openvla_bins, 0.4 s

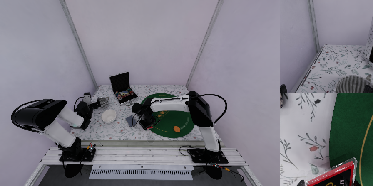R 59 254 655, 6 75 66, 79 -43 43, 58. L -406 54 738, -23 -60 77, 97 -8 22, 95. Camera 651, -1 -77 -64

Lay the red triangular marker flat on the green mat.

191 132 133 129 138 140 123 128 128 128 128 128 128 255
